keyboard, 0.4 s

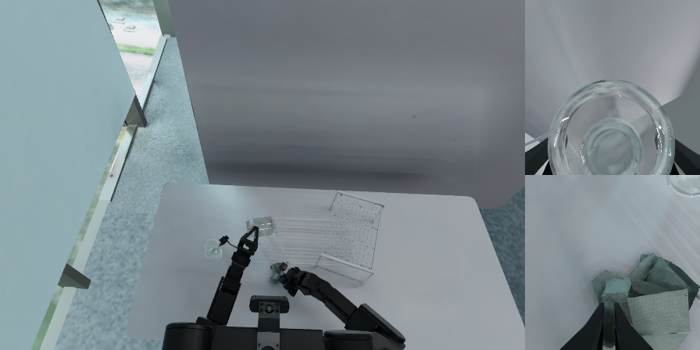R 96 1366 409, -60 73 32, 54 8 84, 8. L -15 1119 525, 43 -38 82, 7 -89 -45, 74. Camera 1432, 1 82 57, 100 -1 0

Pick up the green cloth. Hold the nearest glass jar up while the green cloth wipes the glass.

R> f1 z24 L> x29
